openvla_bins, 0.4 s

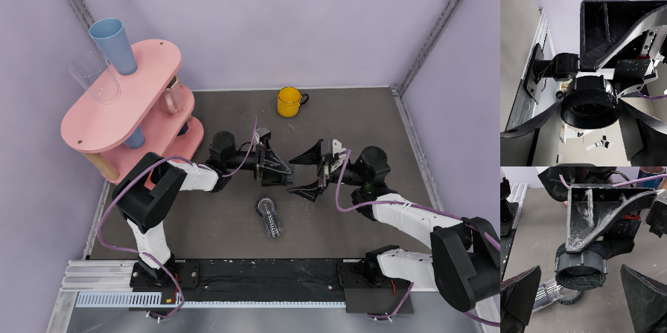R 118 22 739, -99 -10 9, 13 -86 49, 88. L 99 23 748, 99 9 -8, -3 -52 -86, 57. Camera 854, -4 -49 -87

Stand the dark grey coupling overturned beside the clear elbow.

165 125 127 129 132 136 254 128 136 133 122 104 131 47
